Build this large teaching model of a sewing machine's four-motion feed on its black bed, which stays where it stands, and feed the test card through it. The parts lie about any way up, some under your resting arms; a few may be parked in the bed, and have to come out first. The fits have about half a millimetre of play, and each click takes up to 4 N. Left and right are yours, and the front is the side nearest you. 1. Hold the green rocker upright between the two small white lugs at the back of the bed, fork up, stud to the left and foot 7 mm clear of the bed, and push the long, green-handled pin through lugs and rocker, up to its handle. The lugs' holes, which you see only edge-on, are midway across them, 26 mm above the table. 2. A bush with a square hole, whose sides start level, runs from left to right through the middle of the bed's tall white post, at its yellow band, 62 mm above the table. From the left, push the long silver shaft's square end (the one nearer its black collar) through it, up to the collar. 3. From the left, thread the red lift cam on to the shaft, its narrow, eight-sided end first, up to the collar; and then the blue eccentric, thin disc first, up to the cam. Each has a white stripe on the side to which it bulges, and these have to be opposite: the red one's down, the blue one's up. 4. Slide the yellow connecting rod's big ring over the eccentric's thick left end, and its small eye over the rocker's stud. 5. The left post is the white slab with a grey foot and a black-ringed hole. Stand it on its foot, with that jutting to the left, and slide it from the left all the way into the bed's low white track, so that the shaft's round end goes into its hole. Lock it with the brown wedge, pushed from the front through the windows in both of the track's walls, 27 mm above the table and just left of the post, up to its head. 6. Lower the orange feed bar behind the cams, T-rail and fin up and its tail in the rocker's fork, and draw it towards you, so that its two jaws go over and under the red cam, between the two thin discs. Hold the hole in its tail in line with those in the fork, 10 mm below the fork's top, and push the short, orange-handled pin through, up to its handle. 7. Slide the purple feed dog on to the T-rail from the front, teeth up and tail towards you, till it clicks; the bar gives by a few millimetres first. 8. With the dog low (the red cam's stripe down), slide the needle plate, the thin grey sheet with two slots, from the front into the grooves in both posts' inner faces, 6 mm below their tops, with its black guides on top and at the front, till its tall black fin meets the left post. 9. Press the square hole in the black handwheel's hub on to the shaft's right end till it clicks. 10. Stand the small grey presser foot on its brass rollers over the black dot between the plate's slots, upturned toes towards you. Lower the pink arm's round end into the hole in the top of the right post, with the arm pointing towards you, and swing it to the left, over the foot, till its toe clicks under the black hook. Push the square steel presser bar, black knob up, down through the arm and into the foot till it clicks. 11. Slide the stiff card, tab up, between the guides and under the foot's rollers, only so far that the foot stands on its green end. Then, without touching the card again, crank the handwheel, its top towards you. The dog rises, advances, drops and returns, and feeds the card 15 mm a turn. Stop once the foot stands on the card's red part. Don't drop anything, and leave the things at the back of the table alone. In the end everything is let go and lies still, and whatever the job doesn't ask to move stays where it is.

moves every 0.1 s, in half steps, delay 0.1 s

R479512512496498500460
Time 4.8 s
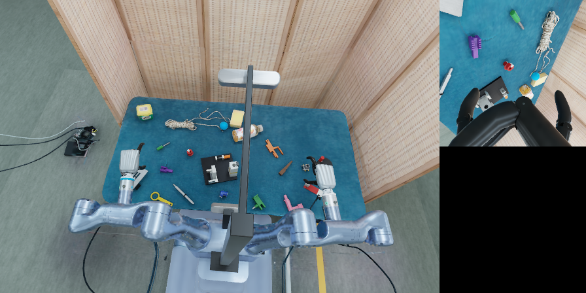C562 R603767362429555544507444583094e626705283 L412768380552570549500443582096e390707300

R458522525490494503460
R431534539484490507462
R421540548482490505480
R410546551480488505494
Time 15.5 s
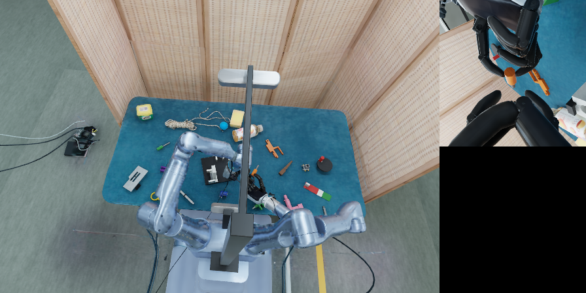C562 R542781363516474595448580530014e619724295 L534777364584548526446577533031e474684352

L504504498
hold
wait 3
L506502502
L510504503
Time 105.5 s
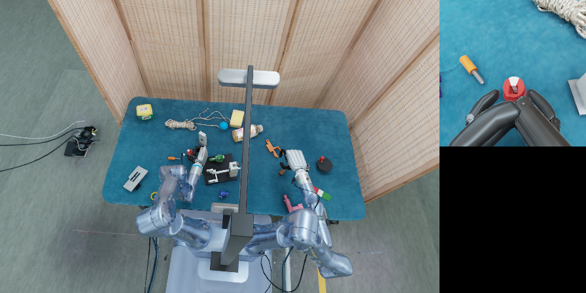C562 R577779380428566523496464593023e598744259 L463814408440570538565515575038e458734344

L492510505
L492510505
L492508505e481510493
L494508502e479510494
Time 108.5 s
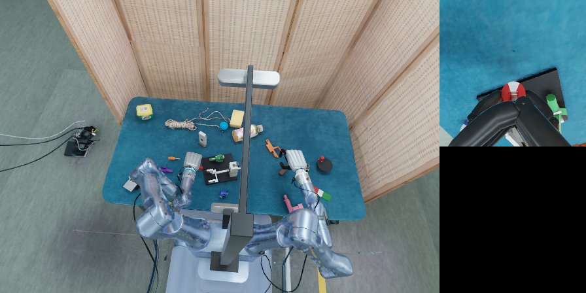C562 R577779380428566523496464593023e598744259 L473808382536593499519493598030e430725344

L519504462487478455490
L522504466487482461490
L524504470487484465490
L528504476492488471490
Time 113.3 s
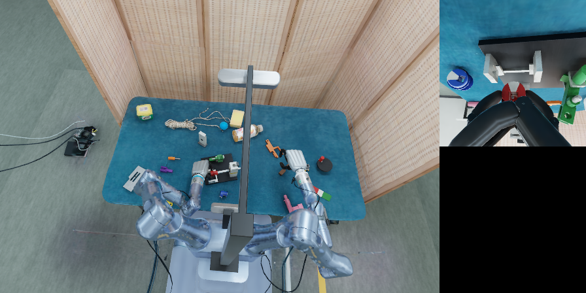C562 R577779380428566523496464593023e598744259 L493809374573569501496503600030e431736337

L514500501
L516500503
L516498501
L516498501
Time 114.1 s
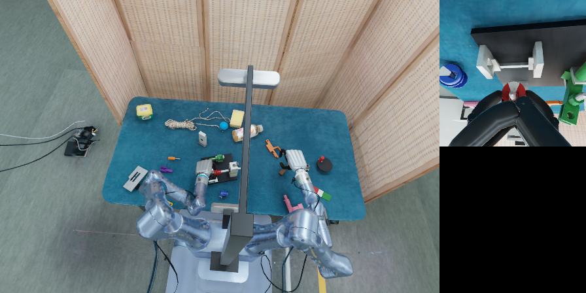C562 R577779380428566523496464593023e598744259 L497809375572569502495503600030e436737338

L518498501
L520498500
L520498500e521496510
L518498501e521494510
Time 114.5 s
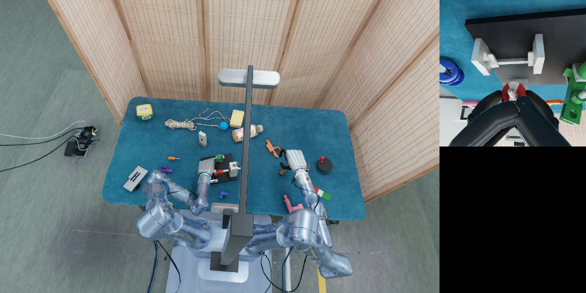C562 R577779380428566523496464593023e598744259 L500809376572569502495503600030e438738338

L516500501
L520500500
L520498500
L518498501
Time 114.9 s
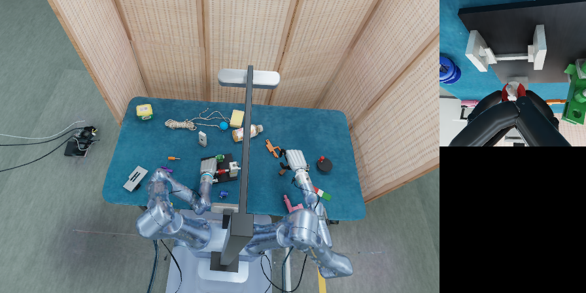C562 R577779380428566523496464593023e598744259 L503809377572569502495503600030e441738339

L518498501
L518498501
L518498501e519494509
L516498501e519492511
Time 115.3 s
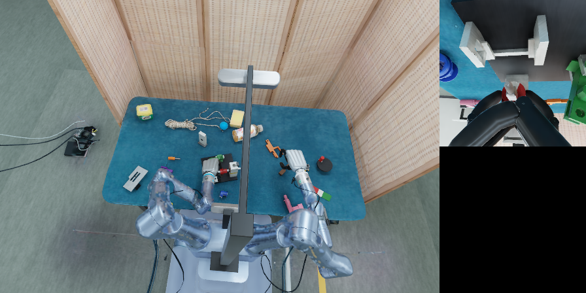C562 R577779380428566523496464593023e598744259 L505809377573569502495503600030e443738340

L512500499
L510500499
L510498499
L510498499
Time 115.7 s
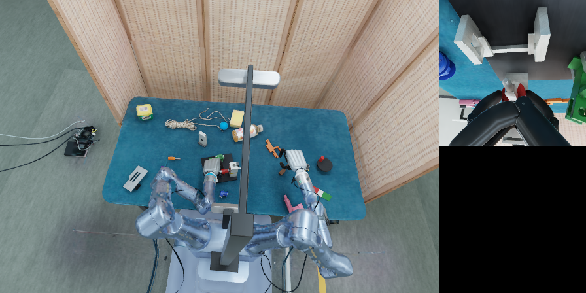C562 R577779380428566523496464593023e598744259 L506809377572569502495503600030e446737341

L510498499
L508498499e513492509
L506498498e511492509
hold
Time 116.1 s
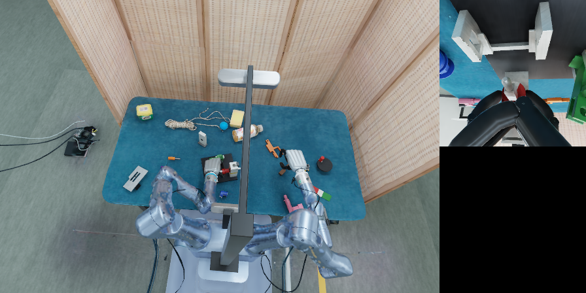C562 R577779380428566523496464593023e598744259 L507809377573569502495503600030e447736341

hold
L504500498
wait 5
L504500500
L506500500
L506500500
L500500500
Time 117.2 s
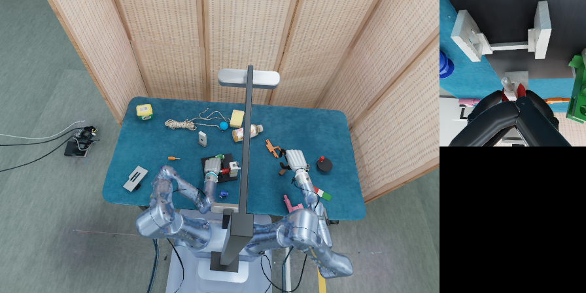C562 R577779380428566523496464593023e598744259 L507809377573569502495503600030e447736342

hold
hold
hold
hold
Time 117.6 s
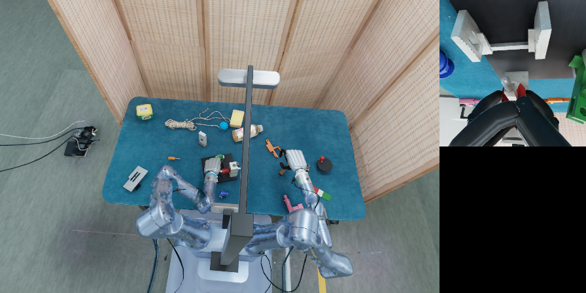C562 R577779380428566523496464593023e598744259 L507809377573569502495503600030e447736342

L500500500500500500514
L500500500500500502514
L500500500500500502511
hold
hold
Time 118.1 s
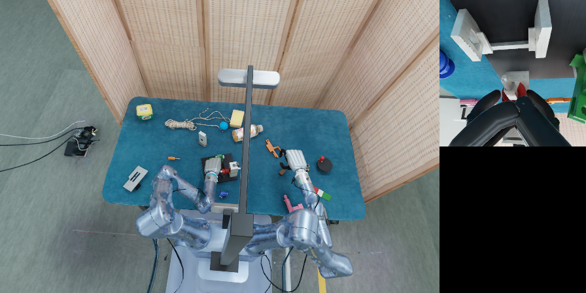C562 R577779380428566523496464593023e598744259 L508809377572569501496503600034e447736342

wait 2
L494496500
L490490501
L478482502
L468476502
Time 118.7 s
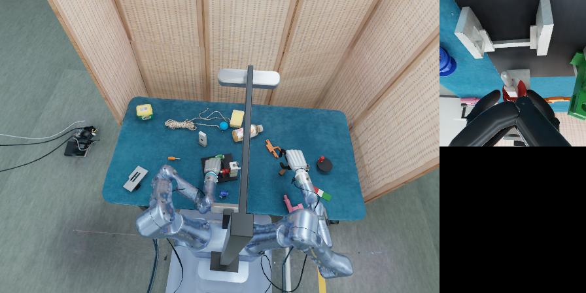C562 R577779380428566523496464593023e598744259 L507807377573569501496503600034e446735342

L464474505
L466472505
L472478504
L480486504
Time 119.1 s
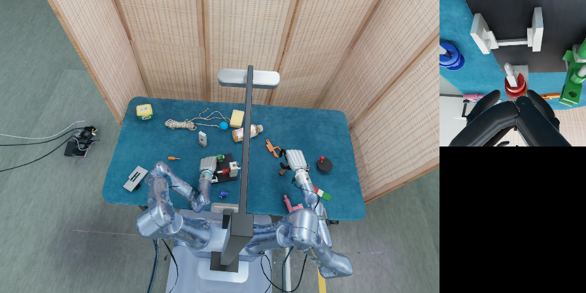C562 R577779380428566523496464593023e598744259 L501803377573569501495504600034e441732344

L490494503
L494496504
L494498504
L496498502
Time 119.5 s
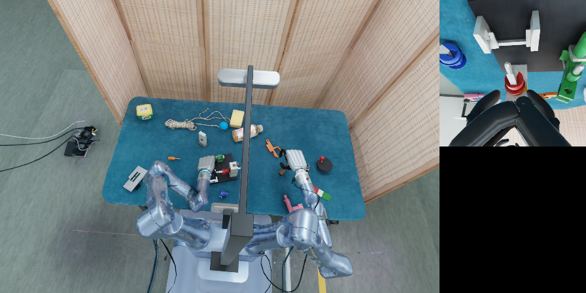C562 R577779380428566523496464593023e598744259 L500801377572569501495503600034e438730344

L496498502
L498498502
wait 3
L488500479501512490510
L479500455502526480510
L467514428506536473506
L465524412512540467500
L469542410514536473500
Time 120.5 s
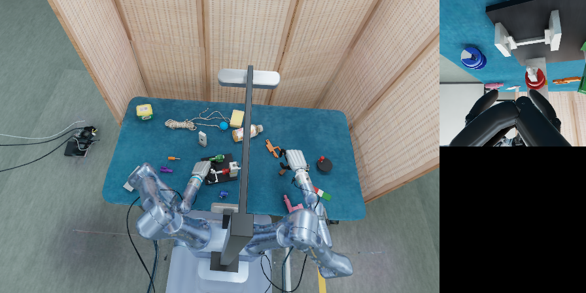C562 R577779380428566523496464593023e598744259 L496802367583554490514498599041e427730340

L480550419516528477500
L506548443511518483500
L521544464508510493500
L525530482504504496500
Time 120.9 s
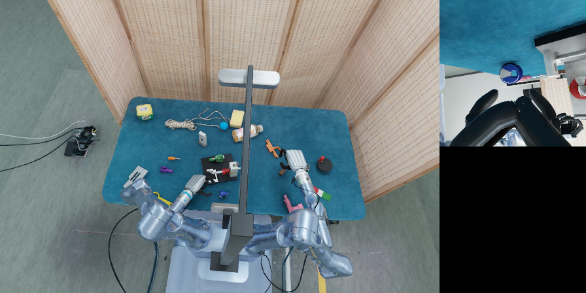C562 R577779380428566523496464593023e598744259 L493811353588543480529486595041e422738329

L519522491
L510510497
L506504500e495502492
L502500502
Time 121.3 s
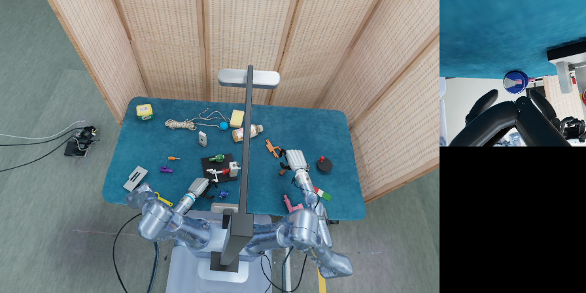C562 R577779380428566523496464593023e598744259 L496815351588542479530485594041e425743326

hold
hold
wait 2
L506502500
L510506497
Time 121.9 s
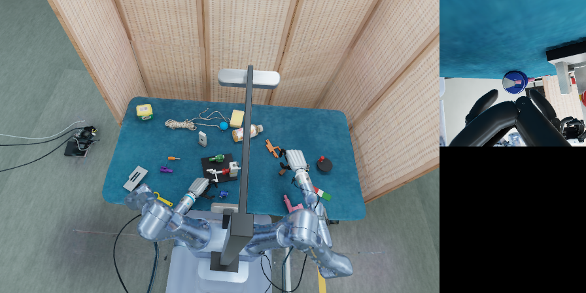C562 R577779380428566523496464593023e598744259 L497815351588542479530485594041e424743325

L510506497
L508506497
L510508499
L510508499
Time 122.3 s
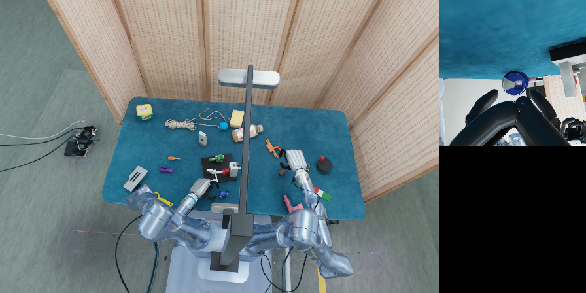C562 R577779380428566523496464593023e598744259 L499815351588542479530484594041e426744325

L510508499
L510508499e499508488
L510508497e497506486
L512506497
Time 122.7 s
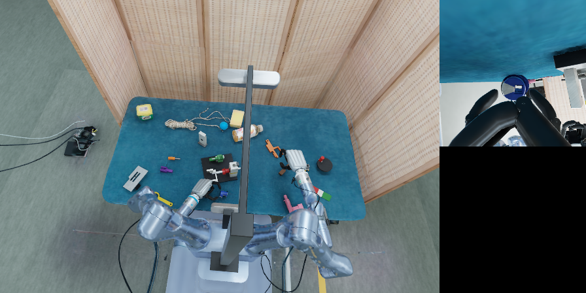C562 R577779380428566523496464593023e598744259 L501817350588542479530485594041e427745323

L514506497
L512506497
L510506497
L508506497
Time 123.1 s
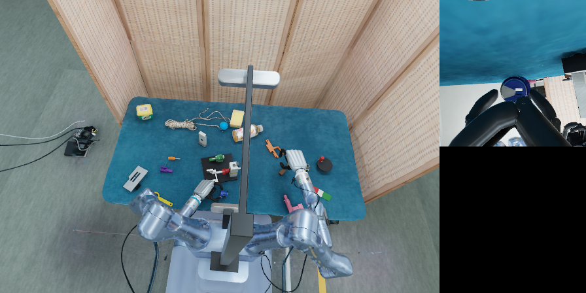C562 R577779380428566523496464593023e598744259 L503818350588542479530484594041e428747322

L504504500
L502504500e491502489
L500504502498498502460e491502489
L500500500500500500460
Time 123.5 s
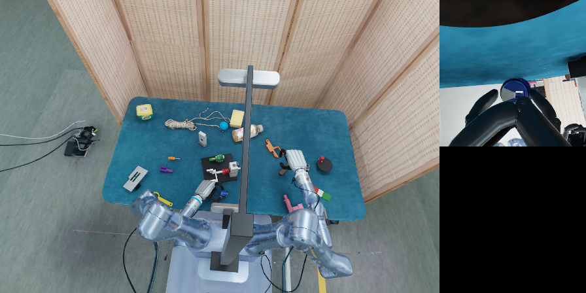C562 R577779380428566523496464593023e598744259 L504818350588542479530485594038e428747321

L498500500500500500468
L498500500500500500468
L500500500500500500468
hold
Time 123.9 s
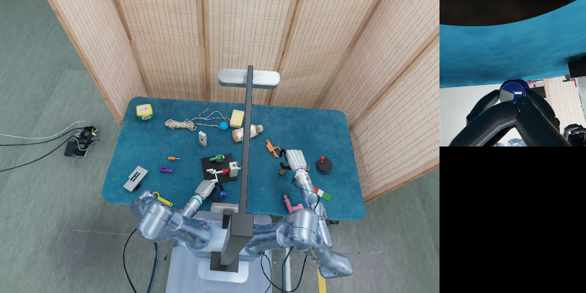C562 R577779380428566523496464593023e598745259 L504818350588542479530485594035e427747321

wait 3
R496496498505490490523 L500474502
R492492499512478479523 L500448502496500500490
R486486497518466469513 L505416516474496500490
R480482498521460462500e506506522 L508398527456492503490
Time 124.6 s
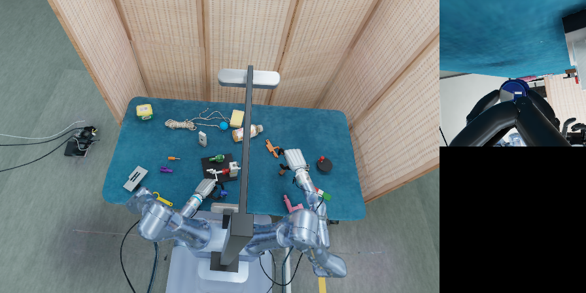C562 R576778380435574519481460590041e595747260 L505811350588542477530489595035e424741325

R476478498523456460500e530492528 L515390537444490502490
R476478498521456462500 L517398537436488503490
R478478498523454460500 L519404535434490503490
R478480498523454458500 L519404535434492505490
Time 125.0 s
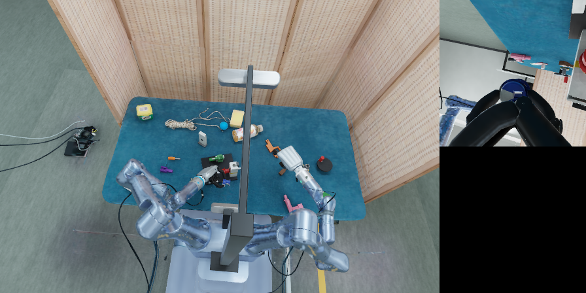C562 R572774380455588515443459571042e599747266 L508791357589532468523529593035e420714342

R480478498525456458500 L519402539432490505490
R480480498527454458500 L523394542430488503490
R478480498525454460500e544466545 L519428509432490505490e665294478
R486488499514474477500e530476526 L535402543455484493490e701328449
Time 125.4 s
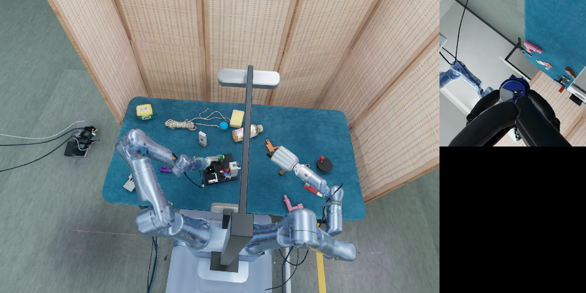C562 R568770379482595524410474535042e606743275 L508778359588522459514572568035e439673348

R486490497514474477500 L543388565463484489490e714392438
R492494499511482481500 L537404567475486492490e655448448
R488488499516474477500 L516426531468500502490e608494472
R486486499528462466500 L507440516460504505490
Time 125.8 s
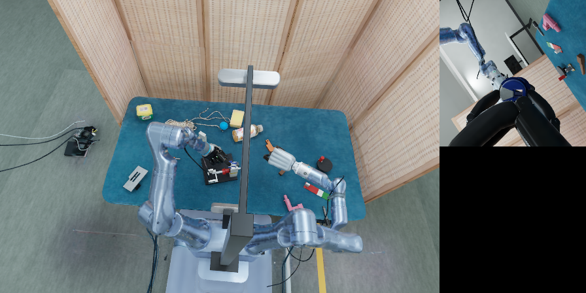C562 R566768379490595530404484521042e611739280 L514762369593509465511584553035e465658342

R480482498529454462500 L505456510464502505490
R480482498529454462500 L503466508472500504490
R480482498533456461500 L500478506480500504490
R480484498533456463500e521460541 L500486504486502501490
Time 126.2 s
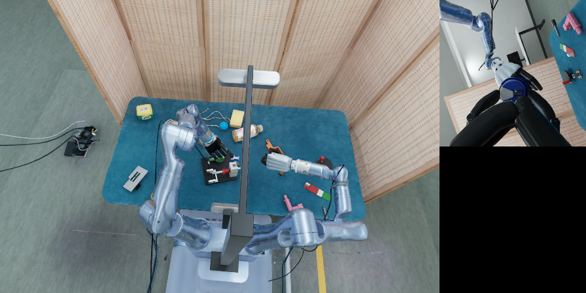C562 R562765379503586550401510489042e615733289 L516753372593503465509594532035e472663344

R482484495533454463500e519456543 L500494500492500501490
R482484495531454466500
R482486497534454467500
R480488498536454467500
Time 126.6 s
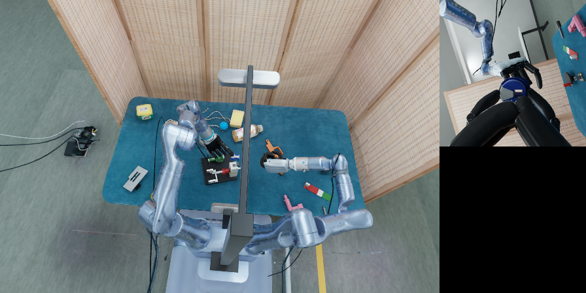C562 R558761378503569572416541464042e617726298 L516751373593502464509596528035e472666345

R482488495534454467500
R482486495534452469500
R482484497534452469500
R482486497534452469500e501454538
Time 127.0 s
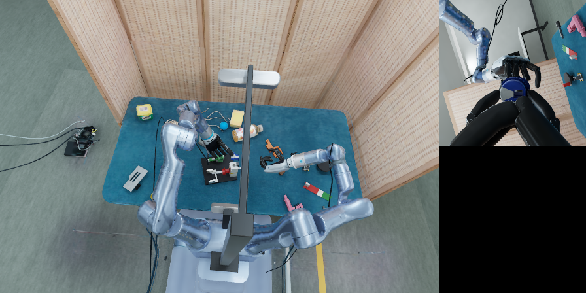C562 R554758378488548587443568454042e617719306 L516751373593502464509596528035e472666345

R480486498534452469500e499450536
R482486497534452469500
R482484497534450469500
R482486497534452469500
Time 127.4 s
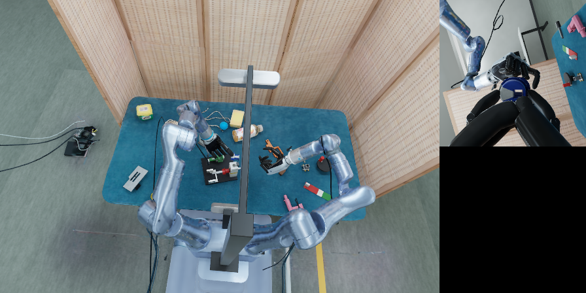C562 R550754377464530589476589461042e616711314 L516752373593502464509596528035e472666345

R480484498534452471500
R482484495534450471500
R482484495532450470500
R482486497532450470500e484450527
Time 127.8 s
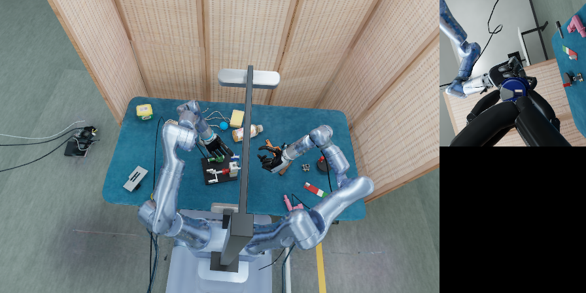C562 R546751377439519577507598482042e614704320 L516752373593502464509596528035e472666345

R480484498532450470500e482448525
R480482500532450470500
R478482500532450468500
R480484498530450468500
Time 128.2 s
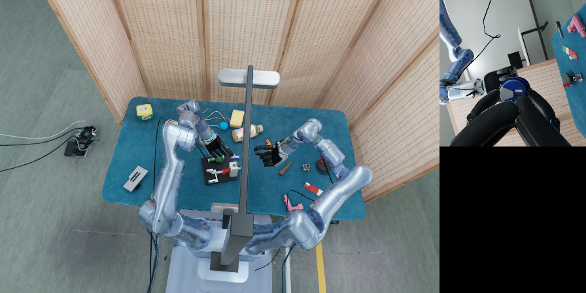C562 R541747376418519554530595512042e609695326 L516752373593502464509596528035e472666345

R480482496529450466500
R480482498529452466500
R478482498531450464500
R478484498529452464500e461448517
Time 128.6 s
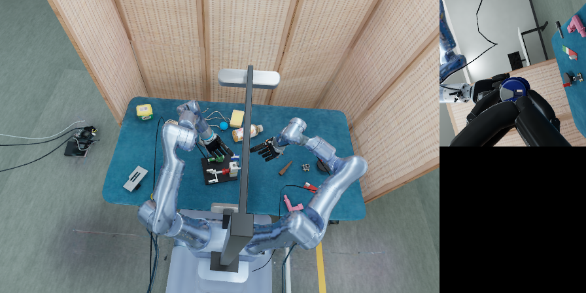C562 R537744375409532527541579545042e602686331 L516752373593502464509596528035e472666345

R478482498529452464500e457446515
R476480500529452464500
R474482498529452462500
R476482496529454458500
